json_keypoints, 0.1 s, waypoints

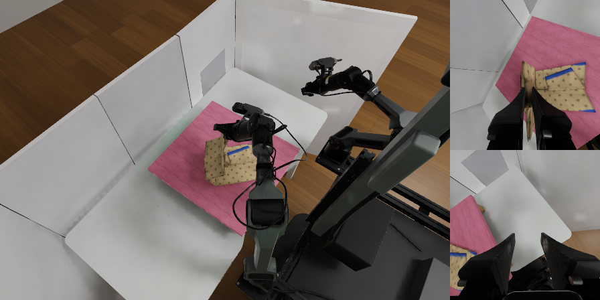R 211 -379 258, 54 -16 -83, -50 -85 -16, 43. L 335 14 290, 56 -5 -83, -70 -55 -45, 12. Camera 10 463 1116, 31 -41 -86, -80 -60 0
{"right": {"points": [146.4, -360.1, 357.6, 226.6, -351.7, 263.2, 195.1, -405.8, 252.9]}, "left": {"points": [268.0, 19.9, 389.0, 324.2, 5.7, 282.7, 346.5, 23.3, 296.9]}}

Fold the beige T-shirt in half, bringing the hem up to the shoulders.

{"right": {"points": [146.1, -360.5, 357.6, 226.3, -351.6, 263.1, 194.4, -406.5, 252.8]}, "left": {"points": [170.4, -58.8, 302.1, 254.6, -56.9, 216.0, 265.8, -47.3, 229.5]}}
